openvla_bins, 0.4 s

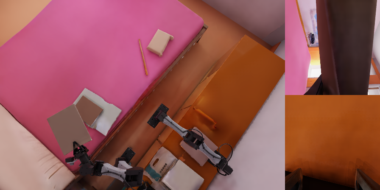R 589 507 1309, 28 14 95, -60 80 6, 63. L -435 315 1035, -54 -83 12, 1 -15 -99, 21. Camera 1728, 0 -19 -98

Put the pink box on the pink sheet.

143 125 129 124 137 120 165 128 128 128 128 128 128 0
